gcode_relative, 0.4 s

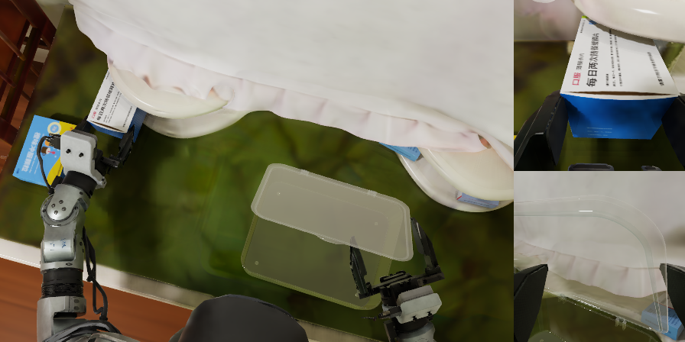R 257 -127 167, 80 54 25, 56 -83 -1, 81. L 325 324 53, 97 -4 -24, -4 -100 2, 63. Camera 109 11 974, 22 7 -97, 29 -96 0

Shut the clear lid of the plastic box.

T1 G91 G1 X6.5 Y-16.8 Z-19.5 A-4.4 B7.6 C-18.9 S81.8
T2 G91 G1 X44.6 Y-1.7 Z-3.8 A-0.2 B0.1 C0.0 S52.7
